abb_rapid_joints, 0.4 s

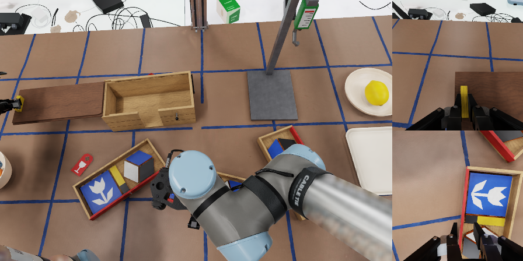R joints 128 -82 122 -130 -91 319, 278 10 96, -1 0 -100, 98 -19 -1, 29. L joints -49 -108 -125 -3 67 29, 600 584 135, 64 5 -77, 8 -100 0, 13. Camera 177 -12 798, 42 4 -91, -2 -100 -5
T_ROB_R: MoveAbsJ [128.0,-82.4,122.3,-129.9,-90.7,318.5], vmax, fine, tool0;
T_ROB_R: g_MoveTo 28.5;
T_ROB_L: MoveAbsJ [-48.9,-108.1,-124.8,-2.7,67.3,28.7], vmax, fine, tool0;
T_ROB_L: g_MoveTo 12.6;

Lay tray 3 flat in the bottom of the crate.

T_ROB_R: MoveAbsJ [127.0,-83.1,124.6,-131.4,-90.7,320.2], vmax, fine, tool0;
T_ROB_R: g_MoveTo 28.0;
T_ROB_L: g_MoveTo 0.0;
